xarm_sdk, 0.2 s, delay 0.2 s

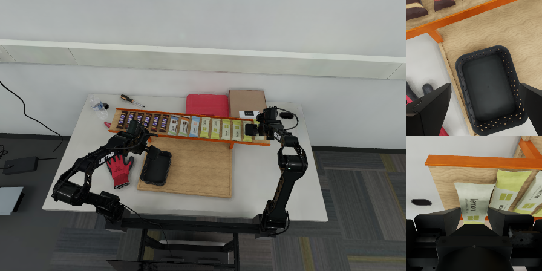R 476 -330 211, 52 2 -86, -3 100 1, 44. L 301 246 252, 39 -16 -91, -37 -93 0, 64. Camera -164 -39 1213, 51 1 -86, 7 -100 3
right.set_servo_cartesian([476.3, -329.8, 211.1, 179.5, 31.1, -178.7])
right.set_gripper_position(465)
left.set_servo_cartesian([300.5, 246.5, 252.0, 179.9, -24.8, -21.6])
left.set_gripper_position(684)

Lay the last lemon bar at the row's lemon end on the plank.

right.set_servo_cartesian([479.3, -333.1, 204.7, 179.6, 31.0, -180.6])
right.set_gripper_position(313)
left.set_servo_cartesian([300.4, 246.5, 252.1, 179.9, -24.9, -21.5])
left.set_gripper_position(696)
